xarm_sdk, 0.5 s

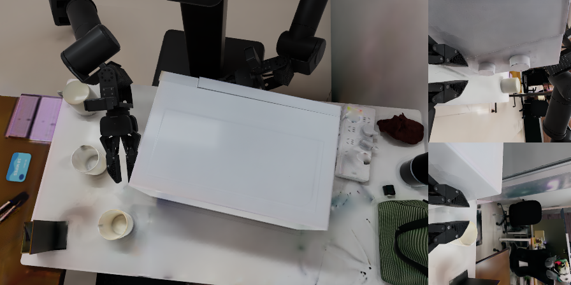R 490 -72 185, 90 26 -36, 24 -97 -9, 27. L 182 72 85, 35 -88 -32, -94 -33 -13, 27. Camera 561 173 915, -27 -5 -96, -20 98 0
right.set_servo_cartesian([489.8, -72.5, 184.9, -165.2, -68.3, 0.2])
right.set_gripper_position(212)
left.set_servo_cartesian([182.3, 72.2, 84.6, -157.8, -70.0, -91.6])
left.set_gripper_position(213)

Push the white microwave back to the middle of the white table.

right.set_servo_cartesian([486.6, -52.3, 191.2, -160.7, -67.9, -2.0])
right.set_gripper_position(223)
left.set_servo_cartesian([203.4, 74.9, 93.5, -152.9, -70.6, -94.4])
left.set_gripper_position(222)
